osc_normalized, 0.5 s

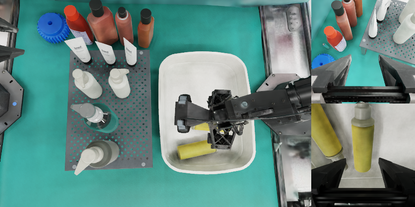R -69 -214 80, -1 -13 -99, 100 -7 0, 58. L 80 261 278, 26 -68 -68, -93 -36 0, 46. Camera -127 -8 691, 18 -5 -98, 0 -100 5

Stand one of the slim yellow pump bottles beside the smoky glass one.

[0.002, -0.026, -0.184, -0.035, 0.000, -0.020, -0.75, 0.000, 0.000, 0.000, 0.000, 0.000, 0.000, -0.42]
